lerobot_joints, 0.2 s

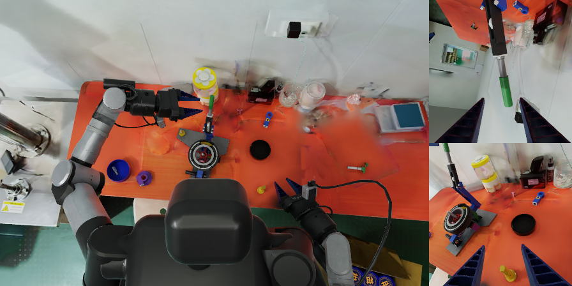R joints 58 -32 -23 -139 67 -36 32, 225 -280 214, 82 41 -39, 31 -90 -30, 50. L joints -56 47 -31 -72 124 65 -33, 480 15 321, 8 -92 -38, 96 18 -23, 49. Camera 41 -34 1244, 31 0 -95, -1 -100 0
{"right_j1.pos": 58.3, "right_j2.pos": -32.4, "right_j3.pos": -23.2, "right_j4.pos": -138.6, "right_j5.pos": 67.3, "right_j6.pos": -35.6, "right_j7.pos": 31.6, "right_grip.pos": 49, "left_j1.pos": -56.4, "left_j2.pos": 47.1, "left_j3.pos": -30.9, "left_j4.pos": -72.1, "left_j5.pos": 123.7, "left_j6.pos": 64.5, "left_j7.pos": -32.9, "left_grip.pos": 48}

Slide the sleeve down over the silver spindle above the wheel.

{"right_j1.pos": 58.3, "right_j2.pos": -32.4, "right_j3.pos": -23.2, "right_j4.pos": -138.6, "right_j5.pos": 67.3, "right_j6.pos": -35.6, "right_j7.pos": 31.6, "right_grip.pos": 49, "left_j1.pos": -51.5, "left_j2.pos": 53.1, "left_j3.pos": -30.4, "left_j4.pos": -83.4, "left_j5.pos": 119.6, "left_j6.pos": 60.5, "left_j7.pos": -30.9, "left_grip.pos": 49}
